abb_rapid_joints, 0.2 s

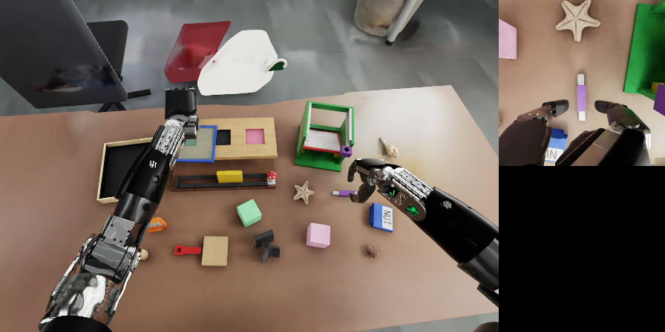R joints -30 -63 24 -97 19 35 37, 359 -318 54, 4 18 -98, 98 -19 0, 33, tips 15 22 149, 1 76 146, -6 34 79, -21 38 75, -39 42 75. L joints -80 13 -16 -42 -79 24 -16, 612 72 130, 70 2 -71, 71 2 70, 40, tips -45 13 141, -33 75 137, -20 31 71, -5 35 68, 12 40 69. Camera 134 -23 667, 46 -6 -89, -12 -99 0
T_ROB_R: MoveAbsJ [-30.4,-63.2,23.7,-97.5,18.8,34.8,36.8], vmax, fine, tool0;
T_ROB_R: g_MoveTo 33.0;
T_ROB_R: Set_thumb [14.7,22.1,148.8];
T_ROB_R: Set_index [1.2,75.7,145.8];
T_ROB_R: Set_middle [-6.2,33.8,78.6];
T_ROB_R: Set_ring [-21.4,38.1,74.9];
T_ROB_R: Set_little [-38.7,42.2,75.1];
T_ROB_L: MoveAbsJ [-79.9,13.0,-15.7,-41.9,-79.1,23.8,-16.2], vmax, fine, tool0;
T_ROB_L: g_MoveTo 39.8;
T_ROB_L: Set_thumb [-45.4,12.7,140.6];
T_ROB_L: Set_index [-33.2,75.0,136.8];
T_ROB_L: Set_middle [-20.2,31.1,71.3];
T_ROB_L: Set_ring [-4.8,34.9,68.0];
T_ROB_L: Set_little [12.2,39.6,69.2];

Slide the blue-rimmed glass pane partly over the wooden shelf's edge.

T_ROB_R: g_MoveTo 38.4;
T_ROB_R: Set_thumb [14.7,22.3,148.7];
T_ROB_R: Set_index [1.2,75.2,145.7];
T_ROB_L: MoveAbsJ [-75.7,14.5,-17.2,-49.2,-79.4,24.5,-19.6], vmax, fine, tool0;
T_ROB_L: g_MoveTo 37.9;
T_ROB_L: Set_thumb [-45.4,12.5,140.6];
T_ROB_L: Set_index [-33.3,75.7,136.9];
T_ROB_L: Set_little [12.1,39.6,69.1];
